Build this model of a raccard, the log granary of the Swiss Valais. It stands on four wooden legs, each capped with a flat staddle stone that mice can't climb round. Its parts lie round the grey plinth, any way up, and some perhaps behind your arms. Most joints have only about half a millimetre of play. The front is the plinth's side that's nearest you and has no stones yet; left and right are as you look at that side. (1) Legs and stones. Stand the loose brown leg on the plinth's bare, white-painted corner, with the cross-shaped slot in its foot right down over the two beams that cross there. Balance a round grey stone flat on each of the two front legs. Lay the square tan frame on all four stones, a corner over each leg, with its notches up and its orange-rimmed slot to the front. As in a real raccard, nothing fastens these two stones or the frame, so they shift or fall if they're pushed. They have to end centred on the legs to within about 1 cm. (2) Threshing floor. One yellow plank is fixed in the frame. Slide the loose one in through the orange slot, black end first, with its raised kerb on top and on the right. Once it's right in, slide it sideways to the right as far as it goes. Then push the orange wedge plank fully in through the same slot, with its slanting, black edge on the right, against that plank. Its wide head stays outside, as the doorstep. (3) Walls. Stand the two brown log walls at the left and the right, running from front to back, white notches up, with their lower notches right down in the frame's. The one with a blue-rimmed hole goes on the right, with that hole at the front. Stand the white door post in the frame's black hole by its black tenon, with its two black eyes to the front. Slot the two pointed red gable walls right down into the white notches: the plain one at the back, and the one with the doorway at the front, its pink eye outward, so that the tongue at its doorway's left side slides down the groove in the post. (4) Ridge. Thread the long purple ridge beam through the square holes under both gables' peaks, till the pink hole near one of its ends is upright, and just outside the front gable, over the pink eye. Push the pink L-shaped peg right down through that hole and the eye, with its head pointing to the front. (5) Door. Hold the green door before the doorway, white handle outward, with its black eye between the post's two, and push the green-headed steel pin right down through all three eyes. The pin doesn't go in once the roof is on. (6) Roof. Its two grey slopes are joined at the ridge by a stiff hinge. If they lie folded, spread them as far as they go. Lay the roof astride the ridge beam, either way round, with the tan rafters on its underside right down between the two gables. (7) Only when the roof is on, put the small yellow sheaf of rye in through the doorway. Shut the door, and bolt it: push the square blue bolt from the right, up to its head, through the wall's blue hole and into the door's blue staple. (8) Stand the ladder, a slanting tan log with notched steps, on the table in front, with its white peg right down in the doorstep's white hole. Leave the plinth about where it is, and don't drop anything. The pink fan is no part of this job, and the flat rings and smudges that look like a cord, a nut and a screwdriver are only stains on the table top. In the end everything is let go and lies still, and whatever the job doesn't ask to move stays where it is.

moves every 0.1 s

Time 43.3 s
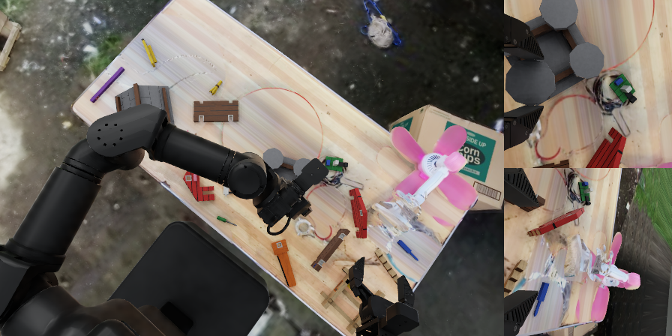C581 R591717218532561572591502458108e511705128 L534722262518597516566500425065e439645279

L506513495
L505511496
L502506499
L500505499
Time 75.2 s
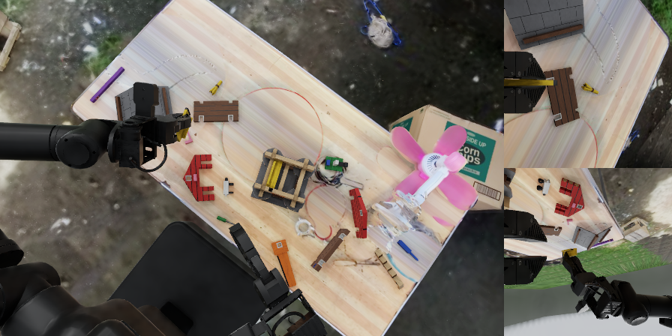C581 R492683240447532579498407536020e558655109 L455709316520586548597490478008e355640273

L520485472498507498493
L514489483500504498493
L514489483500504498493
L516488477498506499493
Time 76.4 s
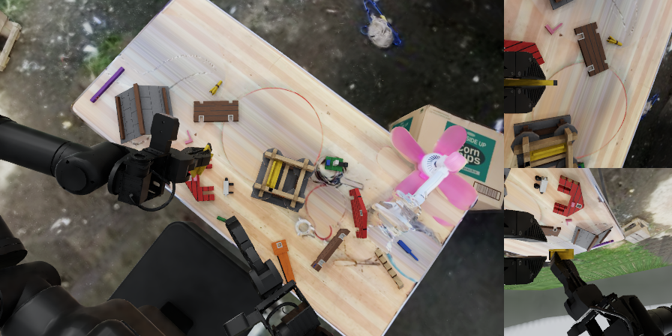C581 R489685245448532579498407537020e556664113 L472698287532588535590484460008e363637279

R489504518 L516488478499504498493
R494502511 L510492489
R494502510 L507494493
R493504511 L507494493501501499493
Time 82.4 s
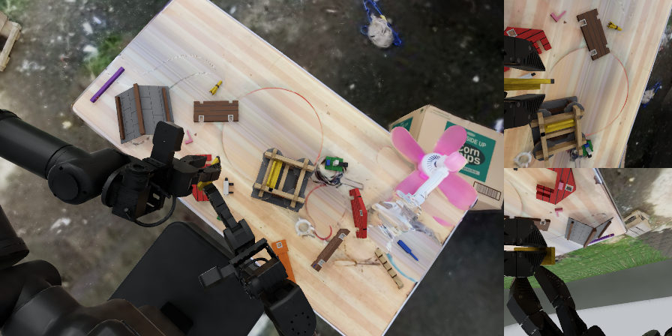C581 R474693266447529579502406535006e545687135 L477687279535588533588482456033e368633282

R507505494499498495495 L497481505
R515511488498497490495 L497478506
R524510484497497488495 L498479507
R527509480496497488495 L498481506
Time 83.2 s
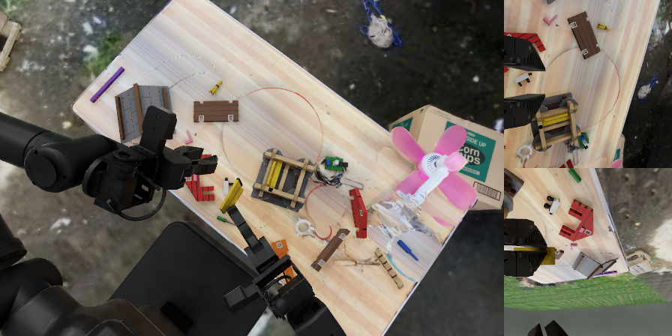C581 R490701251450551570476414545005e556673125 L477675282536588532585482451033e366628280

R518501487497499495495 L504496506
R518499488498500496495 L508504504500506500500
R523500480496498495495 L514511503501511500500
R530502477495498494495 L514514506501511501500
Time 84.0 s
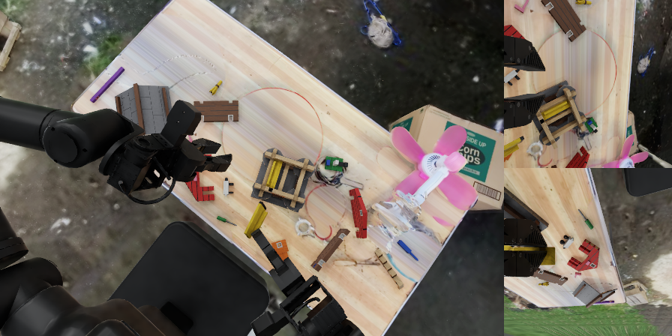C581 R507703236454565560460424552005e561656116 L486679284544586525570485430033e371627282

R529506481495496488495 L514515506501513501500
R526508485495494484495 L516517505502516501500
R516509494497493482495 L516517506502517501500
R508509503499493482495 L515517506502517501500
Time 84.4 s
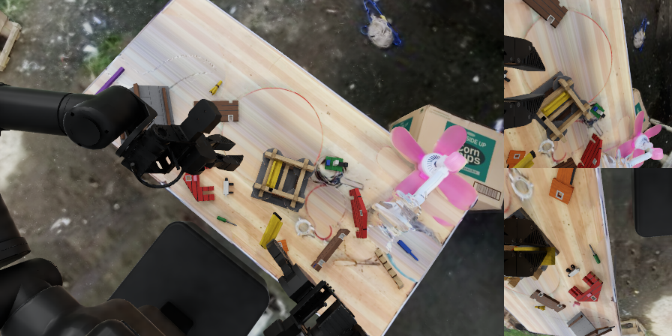C581 R516707230467579551439440553005e562653117 L494685286549585517550488414033e377626285

R497509508500493483495 L515517507502517501500
R493509511501493483495 L515516506502517502500
R490510513502493483495 L515515506502517501500
R490511514502493483495e495528528 L516514506502517501500
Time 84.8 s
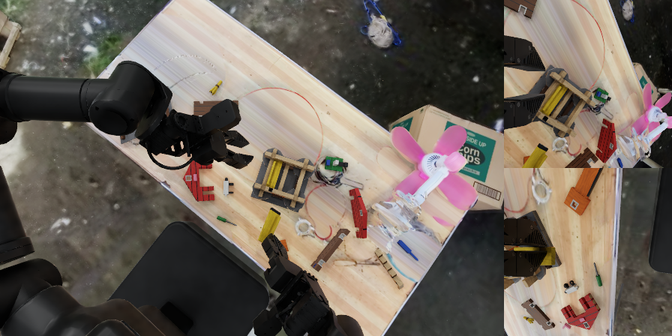C581 R515713234485586549421460546005e562661126 L500691288552585507525492404033e385625287

R490511513501493484495e493527530 L515515506502517501500
R490512512501493484495 L516515505502517501500
R494512509500493483495 L516517505502517501500
R497513506499493483495 L517517504502517501500
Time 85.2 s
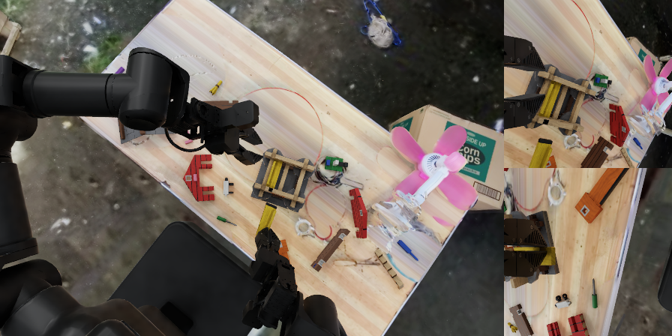C581 R513718237503587549409482537005e559670137 L508696290552585496498497400033e395626289

R507513504498494483495 L518519504502517501500
R514515501497495483495 L519521505502517501500
R510508501499497490495 L509515504500509502500
R503502506 L506515503500506502500
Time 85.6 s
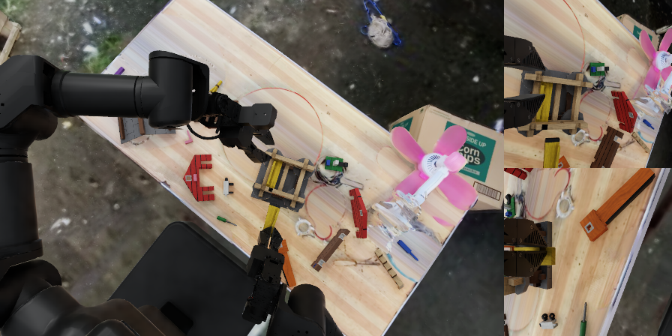C581 R517723238516587547405500532005e558672143 L515701291550586488478499402033e404626289

R505500511 L509515503501507501500
R505500512 L509517501501507501500
R503500509e503494510 L507514502501506501500
R501500506e504493507 L503510501500503501500
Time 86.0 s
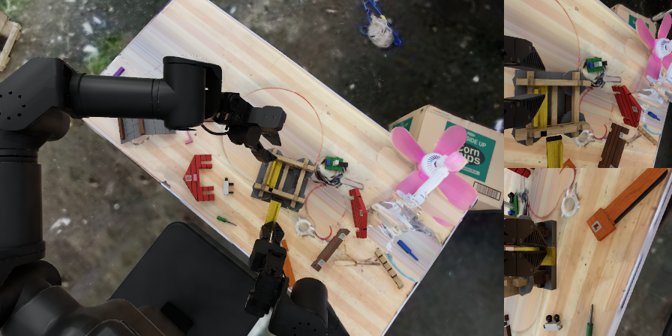C581 R518723241516587547405500532005e558671145 L519705292548586485469501405033e409628289

R502500503 L501509501
R502500501 L501510501
L501511499
L501511499
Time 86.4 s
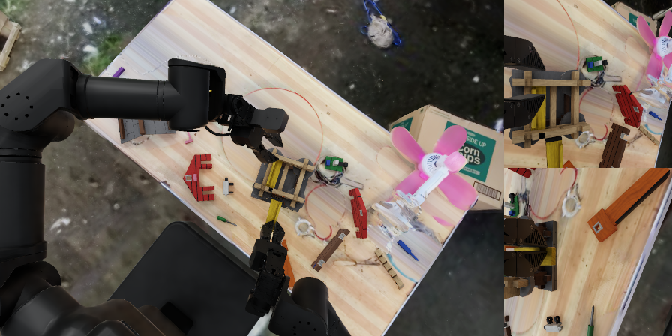C581 R519723242516587547405500532005e559670146 L520708291548586485468501405033e411629289

L501510500
L501510500
Re502495503 L500507501
Re502495503 L498505501
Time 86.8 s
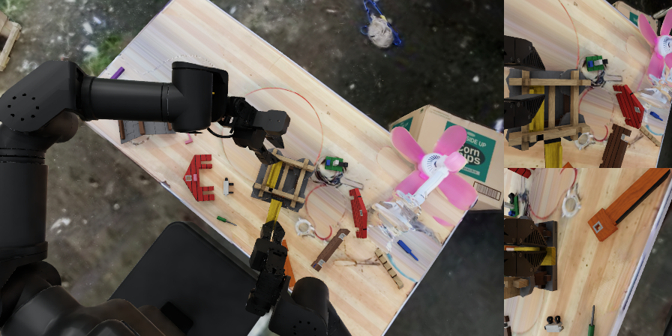C581 R519723242516587547405500532006e559670146 L521710291548586485468501405033e412629289

L498503501
L498503501
L498503501
L498503501
L498503501
L498503501
L499503501
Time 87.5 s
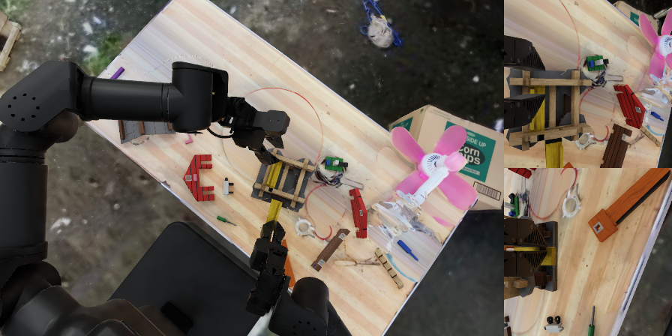C581 R519723242516587547405500532006e560669146 L521710291548586485468501405033e412630289

L499502501
hold
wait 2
L500500501500500500491
L500500501500500500491
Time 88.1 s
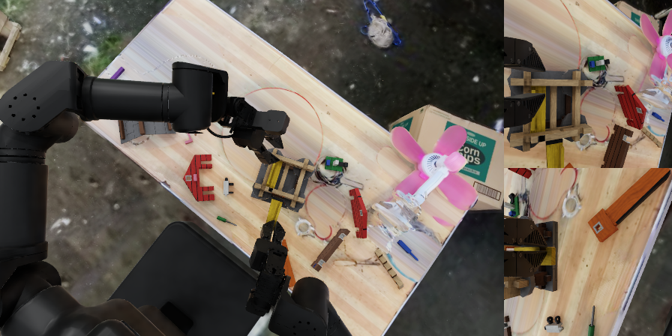C581 R519723242516587547405500532006e560669146 L521711291548587485469501405029e412630289

L500500500500500500493
hold
hold
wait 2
L504508498
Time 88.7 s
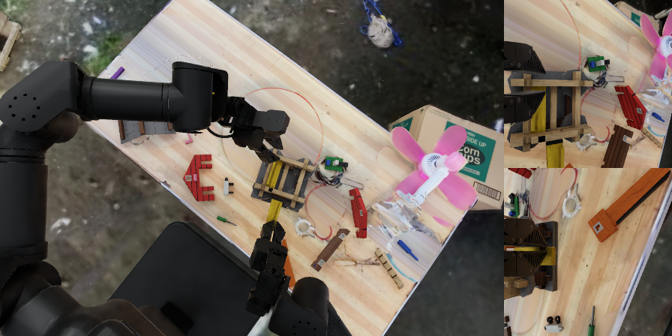C581 R519723242516587547405500532006e560669146 L521711291548586485469501405025e412630289

L509516497500501501500
L506514497
L505511498
L506511499
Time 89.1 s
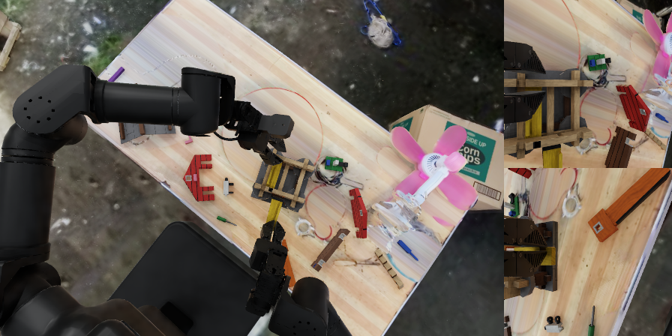C581 R519723242516587547405500532006e560669146 L524716290547587484468500405025e416632288

L506512497
L505510498
L504507500
L504506500
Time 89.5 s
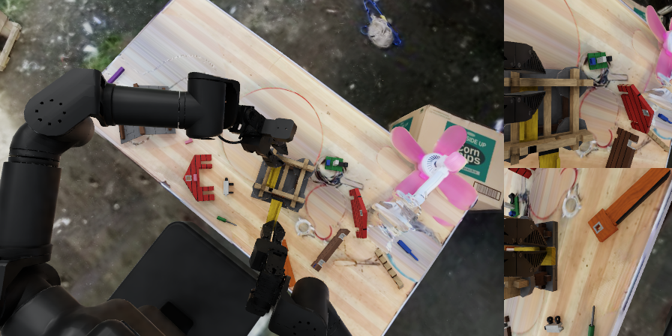C581 R519723242516587547405500532006e560669146 L525720290547587484468500405025e418634288

L504506499
L504507498
L504507499
L503505500
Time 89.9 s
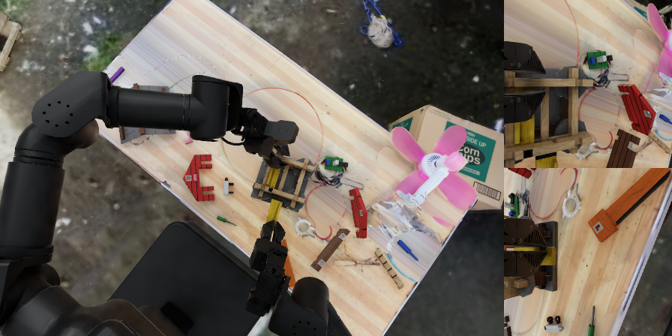C581 R519723242516587547405500532006e560669146 L527722289547587484468500405025e420635288

L501502500
hold
L501500500500500500475
L501500500500500500475
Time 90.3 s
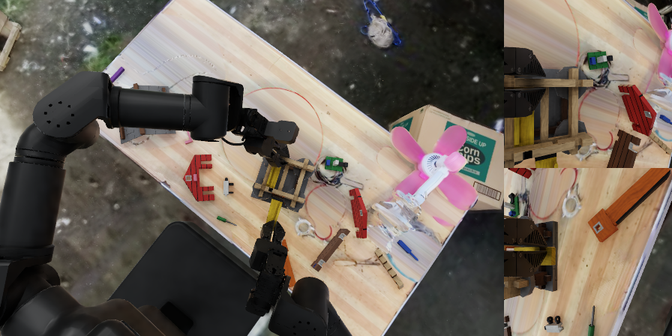C581 R519723242516587547405500532006e560669146 L527722289547587484468500405014e420636288

L500500500500500500485
L500500500500500500488
L500500500500500500488
L500500500500500500488
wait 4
R500500501500499498495
R500500502501499498495
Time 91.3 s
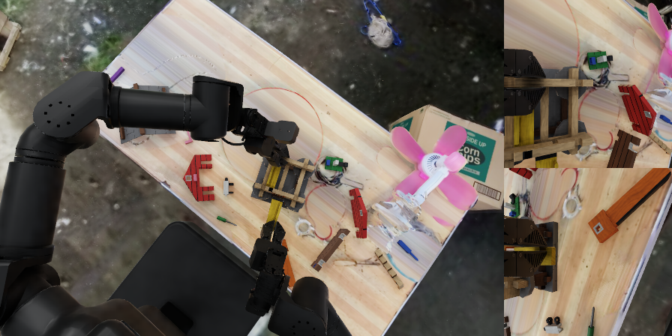C581 R519723242517586548405501532006e560669146 L527722289547587484468500405012e420636288

R500500505
R501500506
R502500505
R501500504
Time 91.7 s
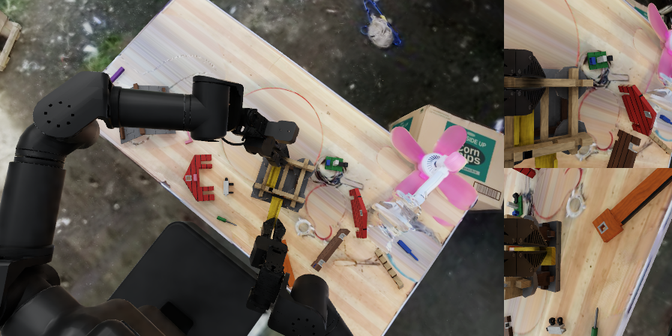C581 R519723244517586548405501531006e559669147 L527722289547587484468500405012e420636288

R501500504
R501500504
R501500504
R501500505
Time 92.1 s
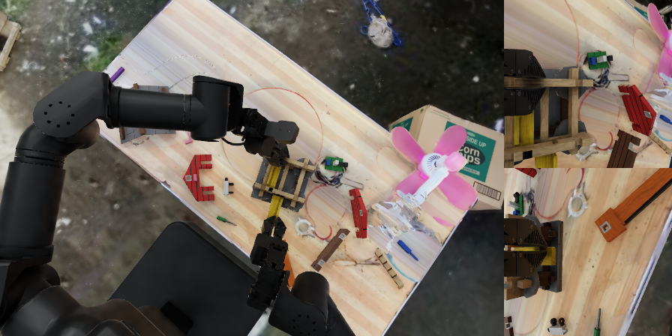C581 R520723245517586548405501531006e559669148 L527722289547587484468500405012e420636288

R501500504e503495504
R501500503e503494503
hold
hold
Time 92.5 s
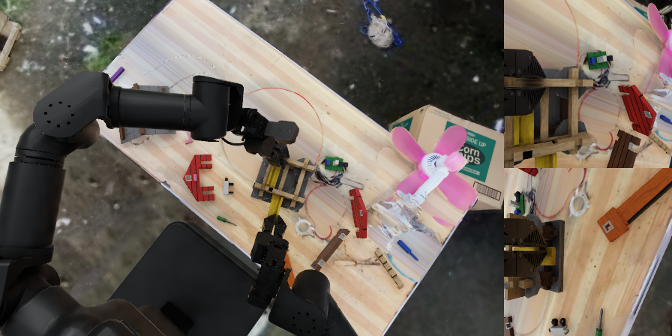C581 R520723246517586548405501531006e560668149 L527722289547587484468500405012e420636288

hold
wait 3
R501500503
R501500506
R501500505
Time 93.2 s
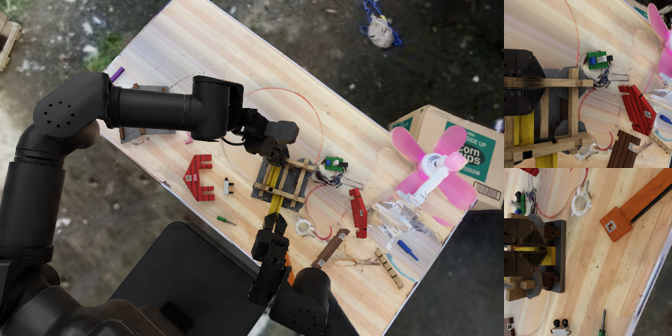C581 R520723247517586548405501532006e560668150 L527722289547587484468500405012e420636288

R501500505
R502500506
R501500505
R501500505
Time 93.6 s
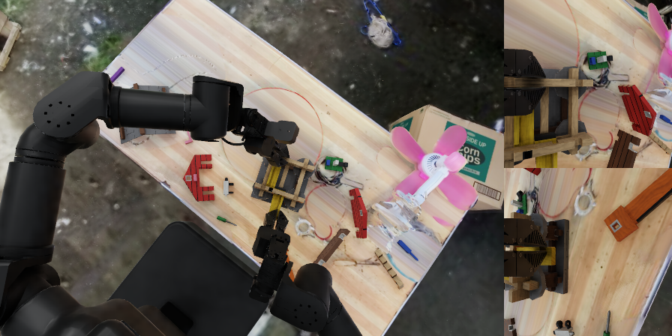C581 R521723250517586548405501532006e560668152 L527722289547587484468500405012e420636288

R501500506
R501500505
R501500505
R502500506
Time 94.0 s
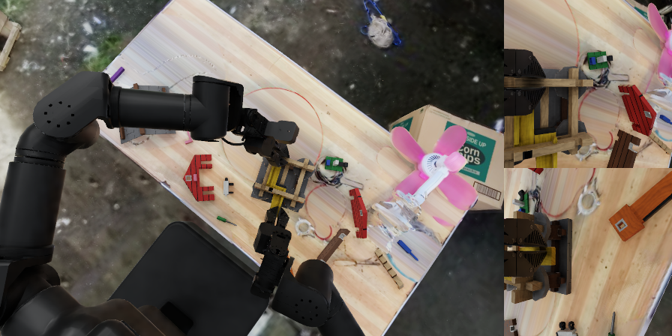C581 R522723252517586548405501532006e559668154 L527722289547587484468500405012e420636288

R501500505
R501500505
R501500506
R501500504
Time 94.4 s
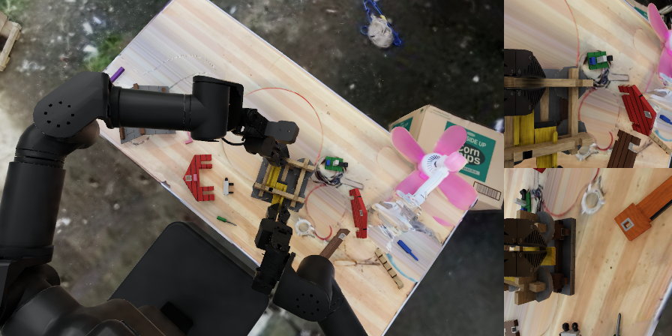C581 R523723254517586548405501532006e559667156 L527722289547587484468500405012e420636288

R501500505
R502500506
R501500505
R501500505
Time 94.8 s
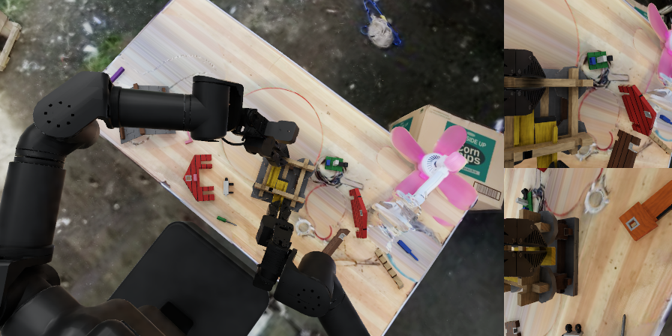C581 R523722256517586548405501532006e559667157 L527722289547587484468500405012e420636288

R501500505
R501500505
R501500504
R501500502
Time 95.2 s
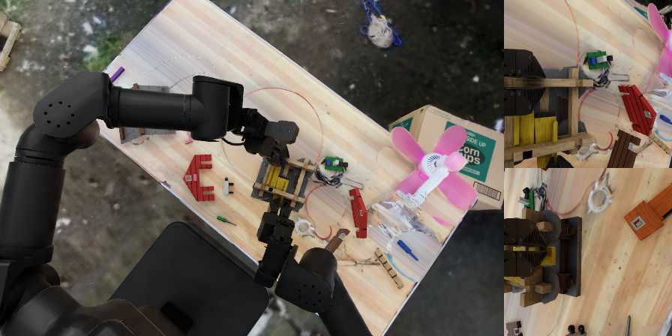C581 R524722258517586548405501532006e559667159 L527722289547587484468500405012e420636288

hold
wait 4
R500500500500500499514
R500500500500500499508
R499500500500500500505
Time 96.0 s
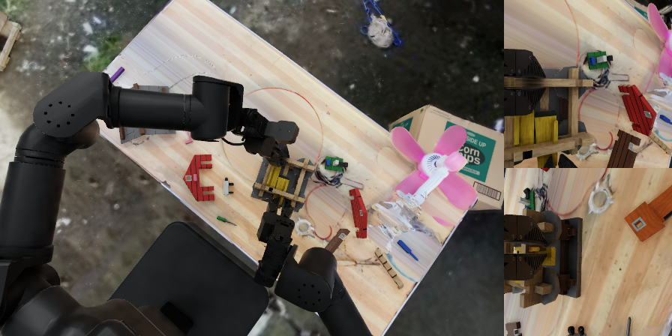C581 R524723258518586548405502531013e559667159 L527722289547587484468500405012e420636288

hold
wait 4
R499494500
R499489500
R501483502
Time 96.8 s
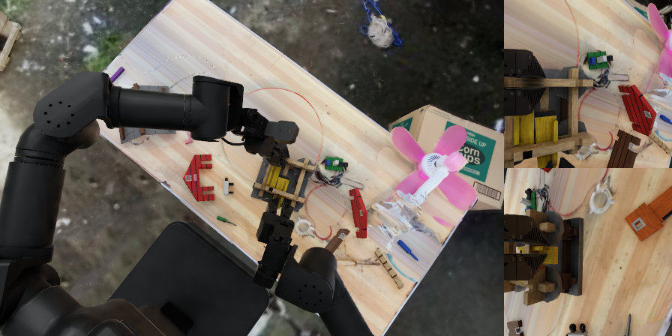C581 R524720258517586548405502531013e559666160 L527722289547587484468500405012e420636288

R502480503
R505484514
R507490524
R509497526
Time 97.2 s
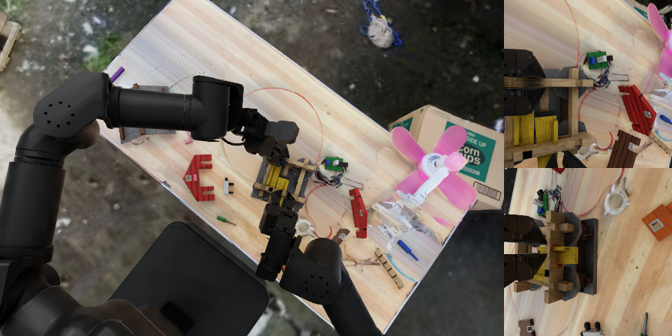C581 R525715264517586548405501531013e559664165 L527722289547587484468500405012e420636288

R508500522
R507502516
R504506508
R502510502
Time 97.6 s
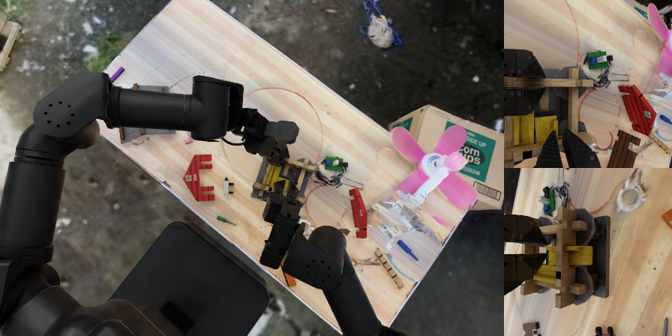C581 R527716270518586549405502531013e557663169 L527722289547587484468500405012e420636288

R501512500
R500510499
R500508499
R500508500
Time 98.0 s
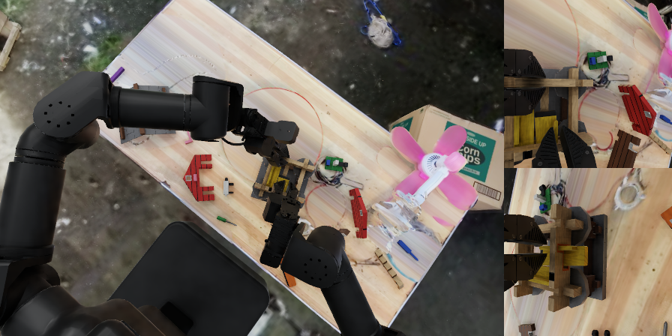C581 R527719270517586549405502531013e557664169 L527722289547587484468500405012e420636288

R500509499
R500508499
R500506499
R501504499
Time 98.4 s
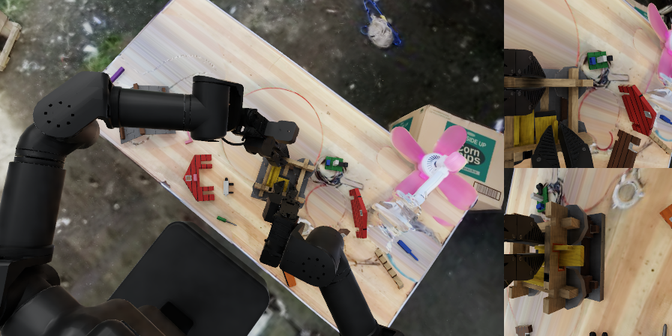C581 R527721270517586549405502531013e557665168 L527722289547587484468500405012e420636288

R500503499500500501487
R501503499500500501487
R500502499499500501493
R499502499499500500495
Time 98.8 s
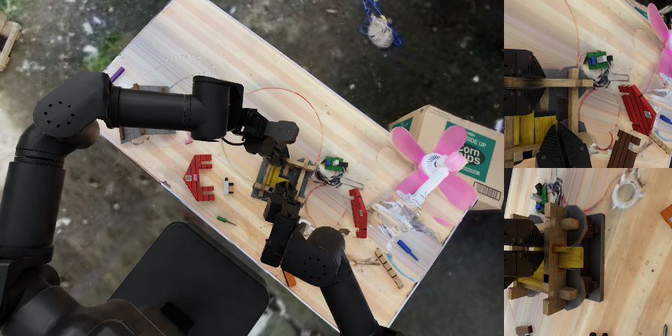C581 R528721270517586549405501531005e557665168 L527722289547587484468500405012e420636288

R499502499500500500495
R499502499500500500495
R499502499
R499502499
R499502499
R499502499
R499502499
R499502499
R499502499
R499502499
R500502502
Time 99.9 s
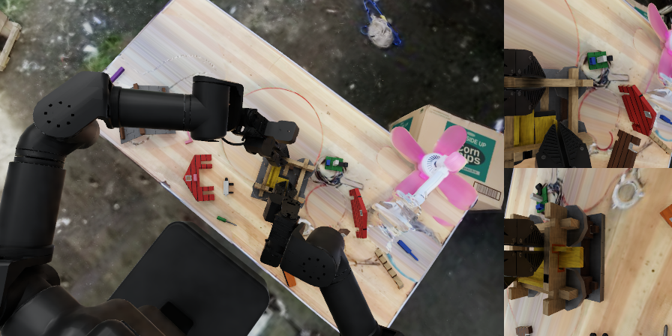C581 R528721270517586549405501532005e557665168 L527722289547587484468500405012e420636288

R501502505
R502502507
R501502504
R501502504
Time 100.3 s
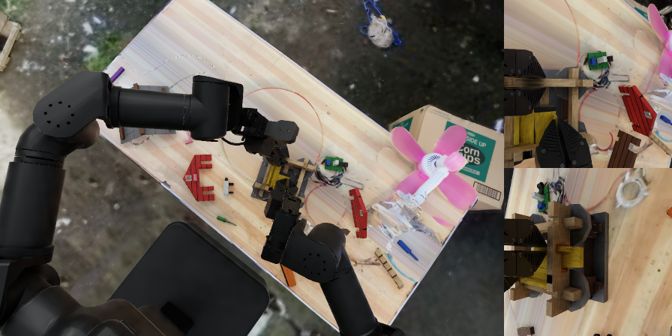C581 R528721272517586549405501532005e556664170 L527722290547587485468500405012e420636288

R502502505
R502502507
R501502504
R501502504
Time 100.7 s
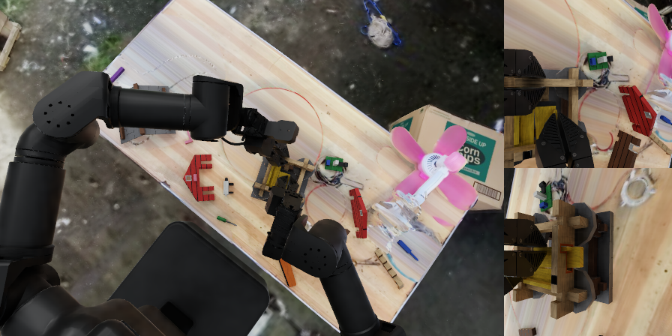C581 R529721274517586549405501532005e556664172 L527722290547587485468500405012e420636288

R502502505
R502502507
R501502504
R501502504
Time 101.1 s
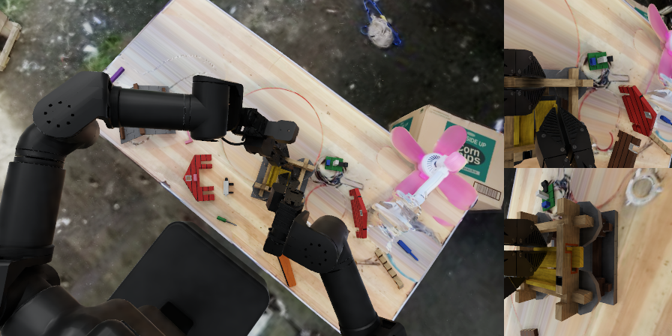C581 R530721276517586549405501532005e555663173 L527722290547587485468500405012e420636288

R502502505
R502502507
R501502504
R501502504
